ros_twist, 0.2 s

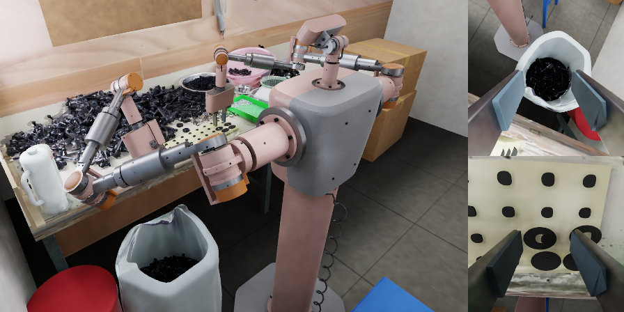R 540 -25 49, 10 0 -99, 11 -99 2, 45. L 331 385 90, -44 -11 -89, -45 89 10, 46. Camera -487 752 740, 63 -53 -56, -64 -77 0

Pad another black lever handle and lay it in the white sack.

right_twist: {linear: {x: -0.002, y: 0.023, z: -0.018}, angular: {x: -0.03, y: 0.00, z: -0.07}}
right_gripper: {position: 0.046}
left_twist: {linear: {x: 0.000, y: 0.000, z: 0.000}, angular: {x: 0.00, y: 0.00, z: 0.00}}
left_gripper: {position: 0.046}
